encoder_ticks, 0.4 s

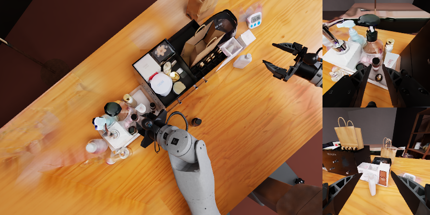R joints -106 -82 117 -113 4 24 41, 461 -298 171, 92 27 -28, 28 -96 -1, 82. L joints 66 -70 -68 -92 -70 45 65, 580 249 128, 66 25 -71, 34 -94 0, 34. Camera 476 222 918, 11 -9 -99, -63 -78 0
846,1121,3384,765,2089,2319,2520,82,2804,1252,1273,1000,1255,2557,2789,34

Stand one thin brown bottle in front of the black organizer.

846,1121,3384,765,2089,2319,2520,82,2766,1256,1300,1097,1289,2520,2710,33
